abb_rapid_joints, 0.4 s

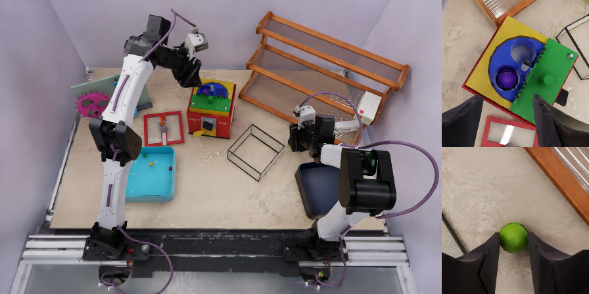R joints -4 96 40 14 -18 -15, 390 -286 38, 72 26 -65, 34 -94 0, 32. L joints -15 137 152 -66 41 39, 507 69 241, 27 -76 -59, -93 -36 2, 57. Camera -155 3 963, 48 -2 -88, 0 -100 2
T_ROB_R: MoveAbsJ [-3.7,96.0,39.7,14.3,-17.9,-15.4], vmax, fine, tool0;
T_ROB_R: g_MoveTo 31.8;
T_ROB_L: MoveAbsJ [-15.5,137.5,152.0,-66.3,40.7,38.6], vmax, fine, tool0;
T_ROB_L: g_MoveTo 57.2;

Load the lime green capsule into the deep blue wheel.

T_ROB_R: MoveAbsJ [-3.7,93.6,41.2,7.5,-17.9,-15.5], vmax, fine, tool0;
T_ROB_R: g_MoveTo 0.0;
T_ROB_L: MoveAbsJ [-15.5,132.6,144.8,-57.4,39.0,36.1], vmax, fine, tool0;
T_ROB_L: g_MoveTo 57.1;
